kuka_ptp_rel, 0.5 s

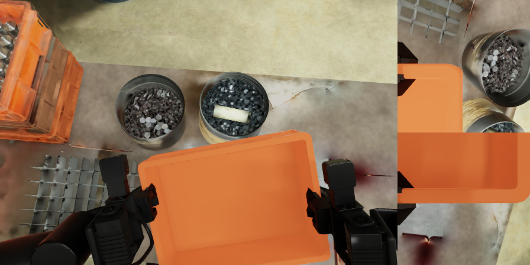R joints -36 -82 41 -144 -138 40 -77, 324 -251 295, 45 -5 -89, 17 -97 14, 11. L joints -39 65 -60 -148 129 4 88, 324 152 264, 43 -6 -90, 17 -97 14, 11. Camera 279 23 960, 27 1 -96, 3 -100 0

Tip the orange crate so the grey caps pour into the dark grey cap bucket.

R: PTP_REL {A1 8.78, A2 12.56, A3 10.01, A4 15.03, A5 2.82, A6 -5.29, A7 0.14}
R: GRIP(0.0)
L: PTP_REL {A1 -10.66, A2 -12.42, A3 -11.08, A4 34.65, A5 10.23, A6 27.01, A7 -8.21}
L: GRIP(0.0)
